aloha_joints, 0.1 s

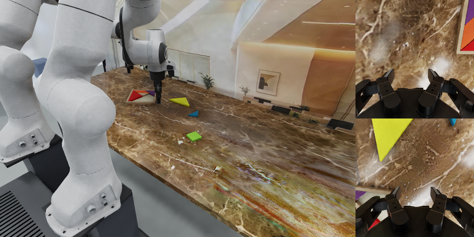R joints -5 24 26 -126 -19 146 36, 509 -15 63, -1 0 -100, -71 -70 1, 62. L joints 6 35 7 -98 -5 133 24, 659 360 87, -1 0 -100, -81 -59 1, 70. Camera -206 -698 578, 66 52 -54, 62 -79 0
[0.105, 0.618, 0.116, -1.707, -0.087, 2.314, 0.416, 0.82, -0.086, 0.413, 0.458, -2.208, -0.333, 2.549, 0.629, 0.73]

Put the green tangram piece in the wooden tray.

[0.105, 0.618, 0.116, -1.707, -0.087, 2.314, 0.416, 0.82, -0.156, 0.365, 0.470, -2.283, -0.308, 2.584, 0.545, 0.73]
